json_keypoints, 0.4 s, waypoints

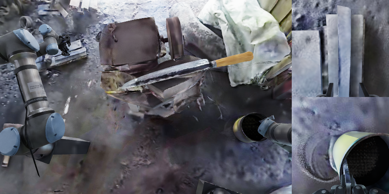R 427 -694 228, 5 17 -98, -1 98 17, 8. L 649 784 63, -1 1 -100, -85 -52 0, 42. Camera 162 -217 1431, 21 21 -96, 30 -95 -14
{"right": {"points": [421.4, -714.9, 346.4, 427.0, -707.9, 225.9, 426.8, -680.1, 230.8]}, "left": {"points": [650.7, 782.7, 183.0, 622.8, 767.8, 63.1, 675.8, 800.5, 62.9]}}

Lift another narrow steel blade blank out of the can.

{"right": {"points": [420.9, -713.6, 352.3, 426.4, -702.0, 232.5, 426.3, -682.1, 236.2]}, "left": {"points": [651.8, 783.1, 188.0, 624.4, 767.8, 68.1, 677.1, 800.8, 68.0]}}
